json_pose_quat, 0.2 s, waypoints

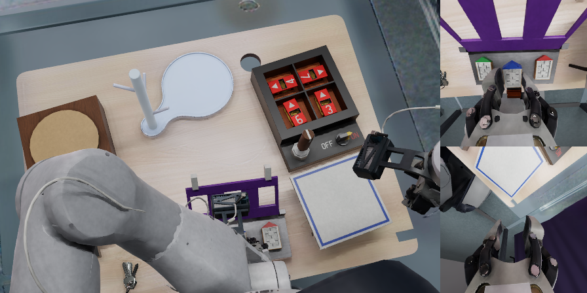R 246 -320 240, 1 0 -100, 77 -64 1, 43. L 244 -23 69, 41 -3 -91, -8 -100 0, 37. Camera 128 39 1029, 32 -7 -95, -21 -98 0
{"right": {"position": [0.246, -0.320, 0.240], "rotation": [0.005, 0.906, 0.423, 0.005], "gripper": 0.043}, "left": {"position": [0.244, -0.023, 0.069], "rotation": [0.006, 0.977, -0.038, 0.211], "gripper": 0.037}}

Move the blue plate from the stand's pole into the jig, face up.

{"right": {"position": [0.245, -0.320, 0.239], "rotation": [0.003, 0.906, 0.424, 0.003], "gripper": 0.044}, "left": {"gripper": 0.000}}
